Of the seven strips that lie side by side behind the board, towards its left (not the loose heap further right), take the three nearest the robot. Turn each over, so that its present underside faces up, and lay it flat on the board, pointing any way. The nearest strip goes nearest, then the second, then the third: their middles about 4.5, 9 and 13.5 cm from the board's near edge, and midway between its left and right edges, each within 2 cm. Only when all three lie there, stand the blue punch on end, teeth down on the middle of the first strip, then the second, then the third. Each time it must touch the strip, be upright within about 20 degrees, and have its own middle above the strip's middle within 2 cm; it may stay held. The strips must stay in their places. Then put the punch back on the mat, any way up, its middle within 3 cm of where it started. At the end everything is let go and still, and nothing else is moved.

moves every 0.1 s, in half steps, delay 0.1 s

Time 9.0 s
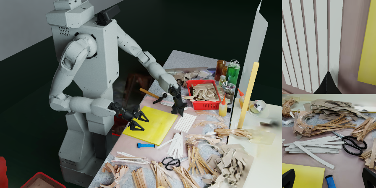C534 R510784590589533470468500405089e361778645 L577823662530594485416534542000e502760761

L504504499
L507510498
L504518499
L500520500
L497514497
L494512500
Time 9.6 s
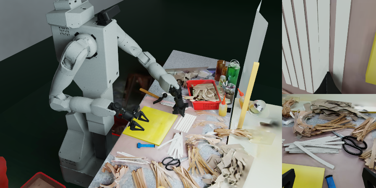C534 R510784590589533470468500405089e361778645 L579824663532594485416535541000e502760760

L491510502
L487510502
L484510506
L479510506
L485506502
L492500500
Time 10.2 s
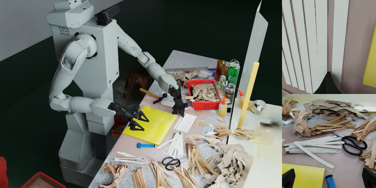C534 R510784590589533470468500405089e361778645 L578825662532593484416536541000e502760760

L496490499507502512500
L496484501512502524500
L498482501513500527500
L496488499513500527500
L487494496513502527500
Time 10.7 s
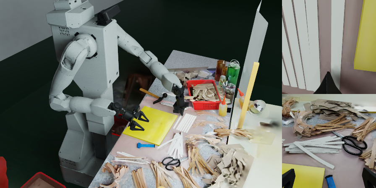C534 R510784590589533470468500405089e361778645 L576822666514599494411515543000e506757757

L484500497513502527500
L490498497508502517500
L501498496502500507500
hold
L497500497
